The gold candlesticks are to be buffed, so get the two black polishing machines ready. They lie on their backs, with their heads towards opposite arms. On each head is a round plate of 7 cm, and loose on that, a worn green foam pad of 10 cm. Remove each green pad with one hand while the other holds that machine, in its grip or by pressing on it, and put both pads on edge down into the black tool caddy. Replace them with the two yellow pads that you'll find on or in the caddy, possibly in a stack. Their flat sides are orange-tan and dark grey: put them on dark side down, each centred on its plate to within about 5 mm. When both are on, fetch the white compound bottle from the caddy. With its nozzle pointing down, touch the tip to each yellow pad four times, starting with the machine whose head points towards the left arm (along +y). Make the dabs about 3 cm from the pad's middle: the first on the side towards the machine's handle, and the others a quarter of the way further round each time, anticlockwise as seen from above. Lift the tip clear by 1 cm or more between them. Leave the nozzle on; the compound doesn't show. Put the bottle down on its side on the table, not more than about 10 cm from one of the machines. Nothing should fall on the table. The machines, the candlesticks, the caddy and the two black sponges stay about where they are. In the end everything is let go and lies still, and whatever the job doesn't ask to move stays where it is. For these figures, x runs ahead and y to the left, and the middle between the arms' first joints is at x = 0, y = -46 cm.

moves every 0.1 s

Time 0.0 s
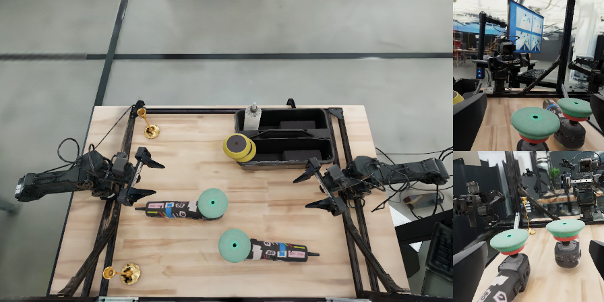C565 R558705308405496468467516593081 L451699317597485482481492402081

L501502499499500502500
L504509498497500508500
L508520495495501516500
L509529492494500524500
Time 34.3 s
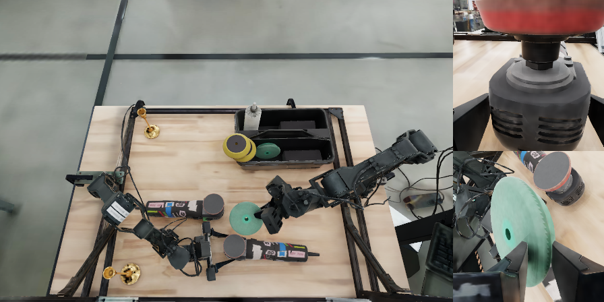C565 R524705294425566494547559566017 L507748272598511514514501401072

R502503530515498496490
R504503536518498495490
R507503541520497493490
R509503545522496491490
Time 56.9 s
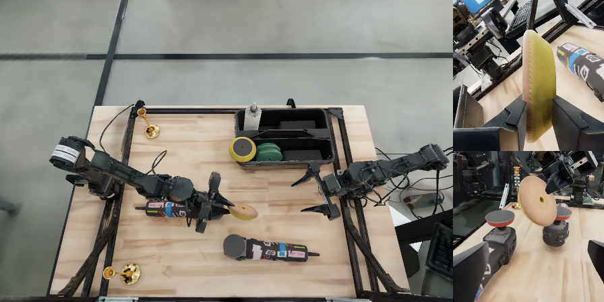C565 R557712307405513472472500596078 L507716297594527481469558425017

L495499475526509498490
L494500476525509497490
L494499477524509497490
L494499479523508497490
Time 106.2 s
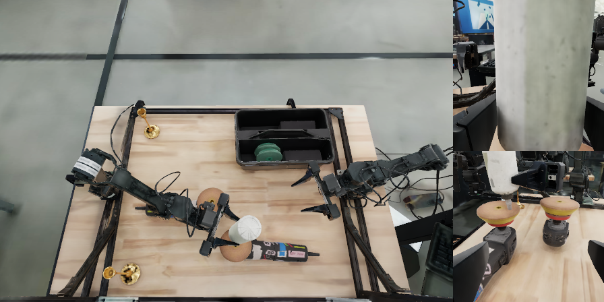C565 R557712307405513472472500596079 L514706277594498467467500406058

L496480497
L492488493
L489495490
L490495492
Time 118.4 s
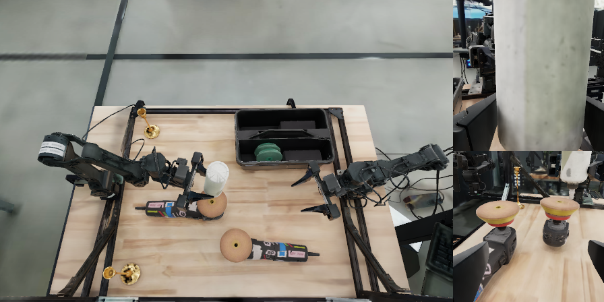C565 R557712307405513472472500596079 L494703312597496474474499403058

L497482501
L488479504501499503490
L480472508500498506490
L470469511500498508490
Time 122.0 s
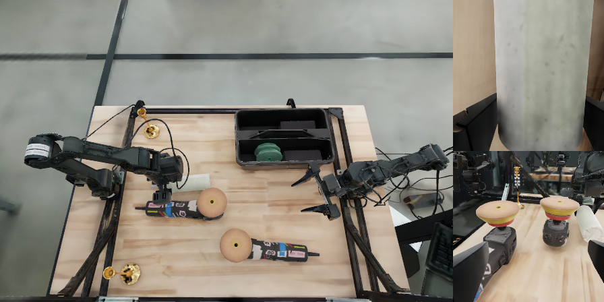C565 R557712307405513472472500596079 L447752328517599501511499401058

L500509500
L500504500
L500502500
L500502500500500500514
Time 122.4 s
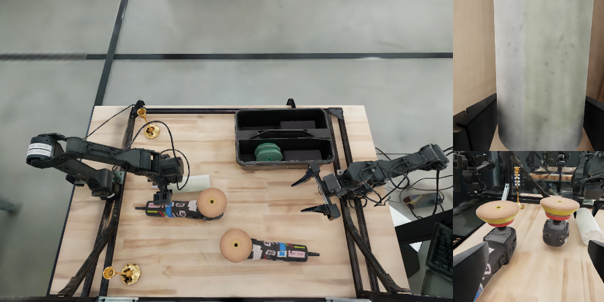C565 R557712307405513472472500596079 L447754328517598501511499401059

L500501500500500500505
hold
hold
hold
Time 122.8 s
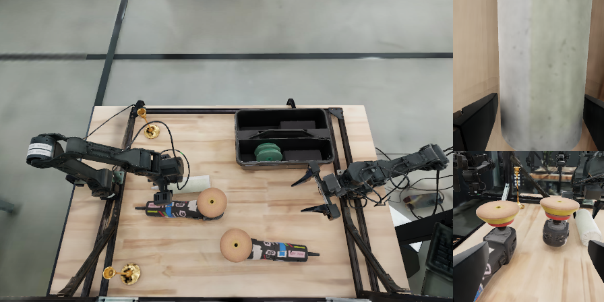C565 R557712307405513472472500596079 L447754328518598501511499401063

hold
hold
L500497500500500500510
L500493500500500500510
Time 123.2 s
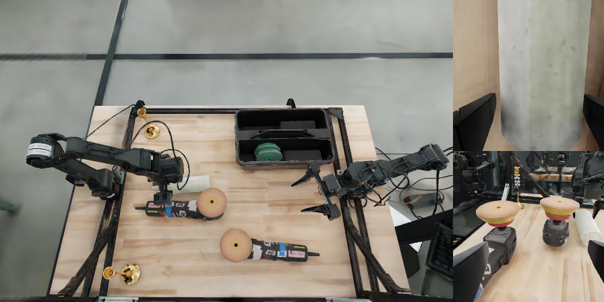C565 R557712307405513472472500596079 L447753328518598501511499401069

L499479500500500501508
L499466500
L499457500
L498455500
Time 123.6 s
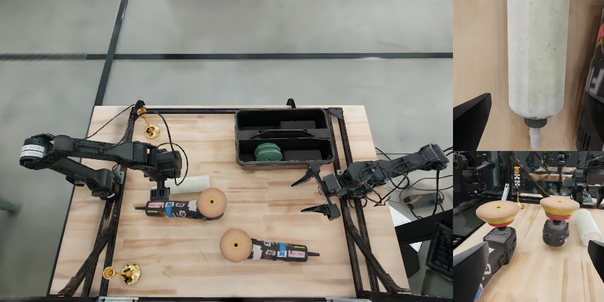C565 R557712307405513472472500596079 L447739328517599501511499401074

L499466500
L499477500
L500490500
L500497500
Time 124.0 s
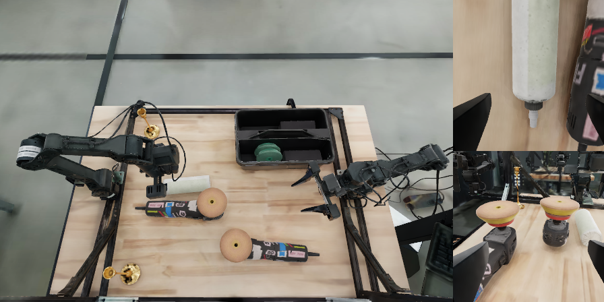C565 R557712307405513472472500596079 L447731328517599501511499401074

hold
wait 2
R496502496
R492503492500501500500
R494503493
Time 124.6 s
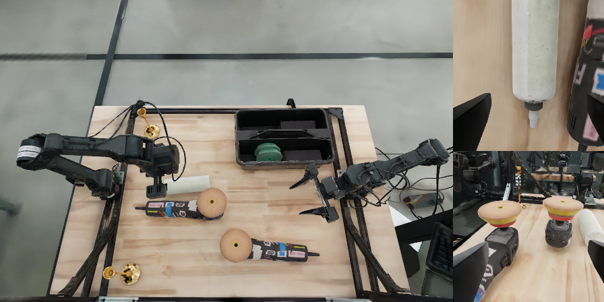C565 R555712305405513472472499596079 L447731328517599501511499401074

R493502494500502500480
R491504492500501499480
R491504489500501499488
R491505489
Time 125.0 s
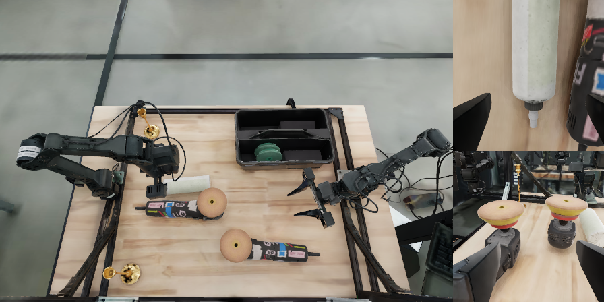C565 R552714301405515474473500596060 L447731328517599501511499401074

R490504489499501500500
R491503492499502500500
R492503491500502499482
R491505490500502499482
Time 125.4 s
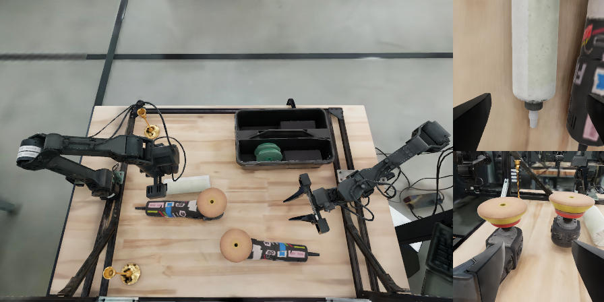C565 R548716297404516476475500597048 L447731328517599501511499401074

R490504489500501500489
R490503490500501500500
R490503489
R490503489500502499500
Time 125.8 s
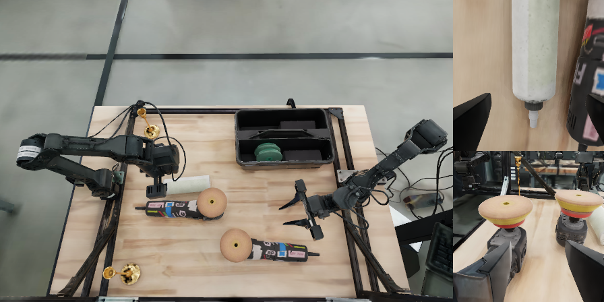C565 R544718293404517477477499597042 L447731328517599501511499401074

R493502492
R493503493500501499482
R491504492500501499482
R490503489500501500489
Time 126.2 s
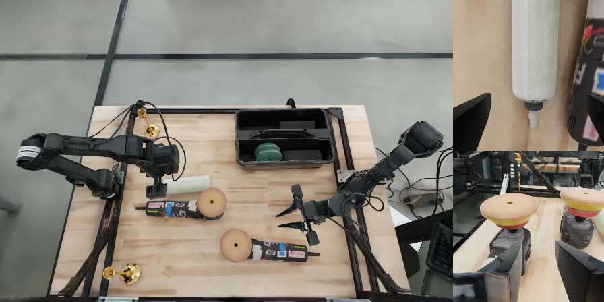C565 R541720289404518479478499598025 L447731328517599501511499401074

R490503489500502500500
R490503490
R490503489499502499500
R493503492
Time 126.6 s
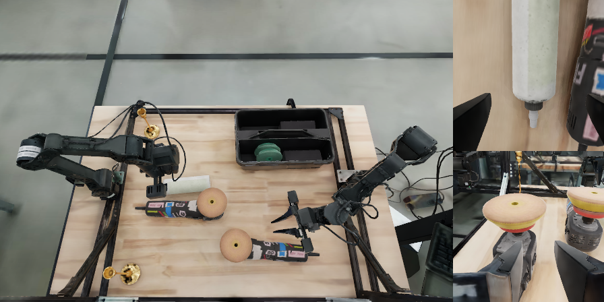C565 R537721285404519481481500598024 L447731328517599501511499401074

R493503492500501500486
R492503492500501500486
R491502490500501500491
R491503491
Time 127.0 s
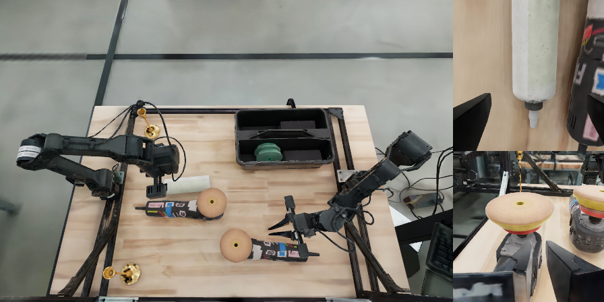C565 R534722282404519482482500598010 L447731328517599501511499401074

R492503492
R493503493
R494502493500501499500
R494502494
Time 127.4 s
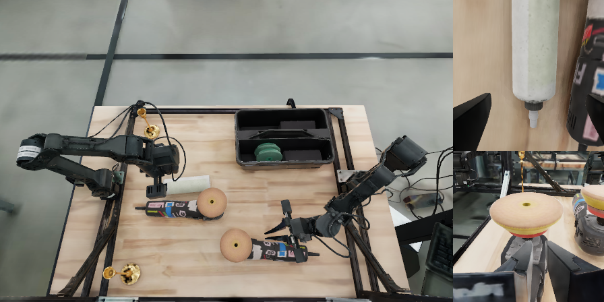C565 R532723279404520483482500598010 L447731328517599501511499401074

R495501495
R495502496
R495501496
R496501496
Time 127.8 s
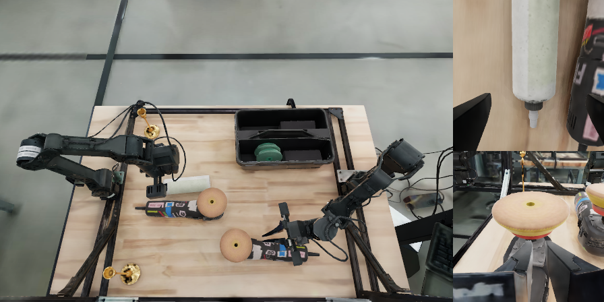C565 R530724277404520483483500598010 L447731328517599501511499401074

R496501496
R496501496
R497501496
R497500496
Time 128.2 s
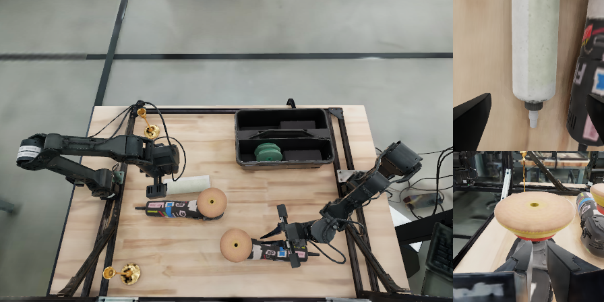C565 R528725276404520483483500598010 L447731328517599501511499401074

R497500496
R497500497
R497501498500500500490
R497501498500500500490
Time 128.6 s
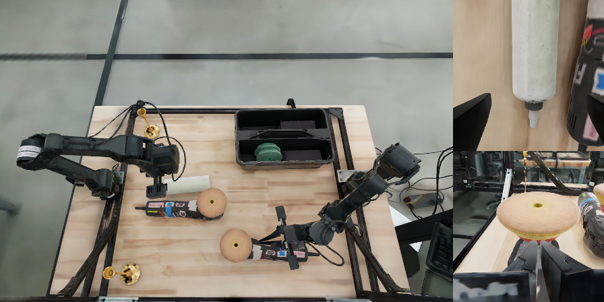C565 R527725275404520483483499598001 L447731328517599501511499401074

R496501497
R496501497
R498500497
hold
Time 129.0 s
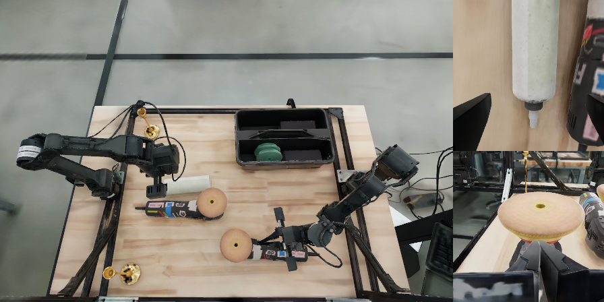C565 R526725274404520483483500598000 L447731328517599501511499401074

hold
hold
R498500499
R495500499
R491501499
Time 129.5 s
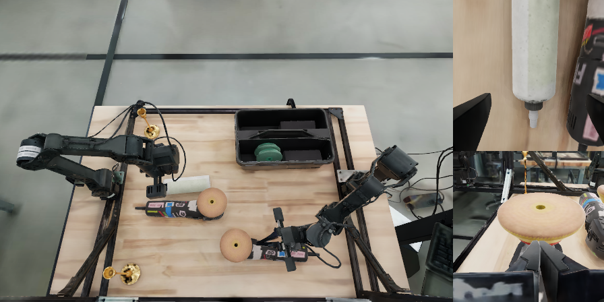C565 R525725274403520484483500599000 L447731328517599501511499401074

R489501499
R490500499
R492500500
R495500500
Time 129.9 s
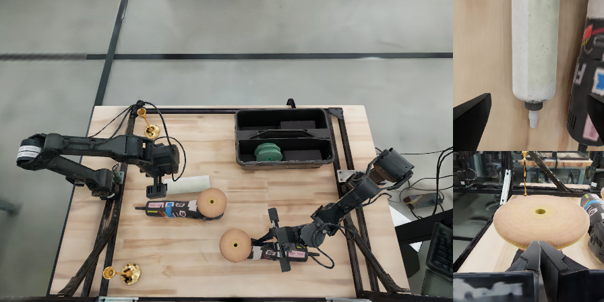C565 R521726273403520484483500599000 L447731328517599501511499401074

R497500500
hold
hold
R503500500500500500514
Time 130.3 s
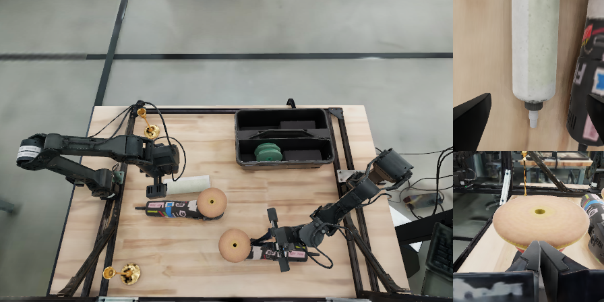C565 R521726273403520483483500599001 L447731328517599501511499401074

R506500500500500500505
R510498501500500500508
R513496502
R513495501500500500506
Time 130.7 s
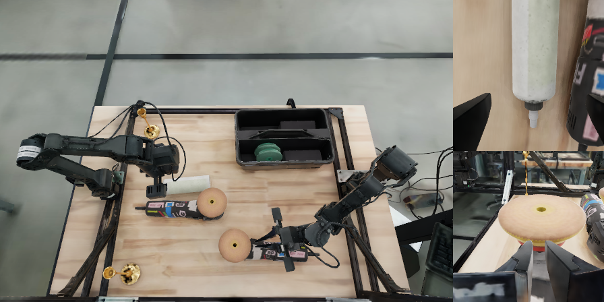C565 R525724273404520483482500598010 L447731328517599501511499401074

R509497501
R512493501500501500520
R518489502500501500520
R520487501500500500530
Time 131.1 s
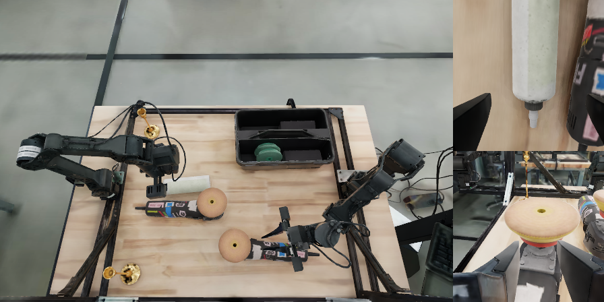C565 R530721274403520483483500599033 L447731328517599501511499401074

R519487502500500499519
R514490501500500500518
R510494501500500500508
R505498501500500500505
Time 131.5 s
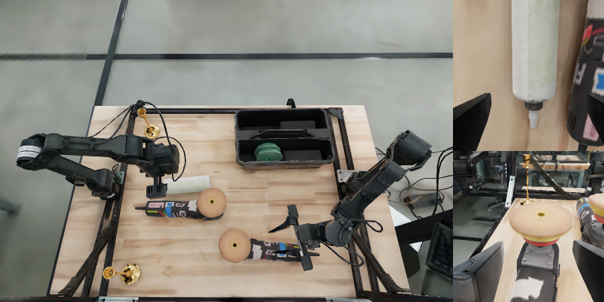C565 R535717274403520483483500599054 L447731328517599501511499401074

R502499501
hold
hold
hold
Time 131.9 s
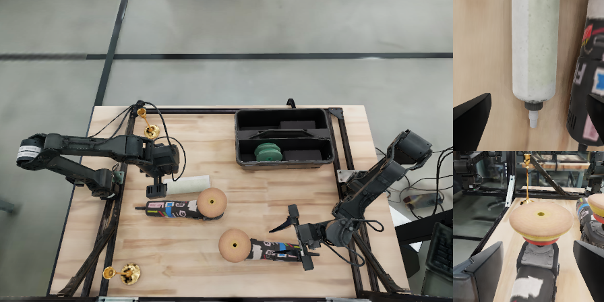C565 R536717274404520483483500599055 L447731328517599501511499401074

hold
hold
hold
hold
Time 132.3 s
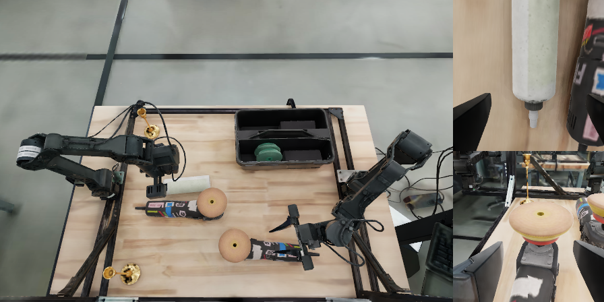C565 R536717274404520483483500599055 L447731328517599501511499401074

hold
hold
hold
hold
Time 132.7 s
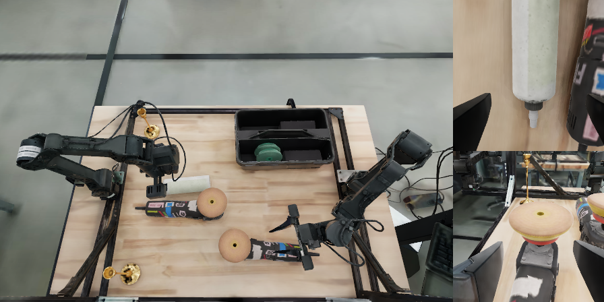C565 R536717274404520483483500599055 L447731328517599501511499401074

done
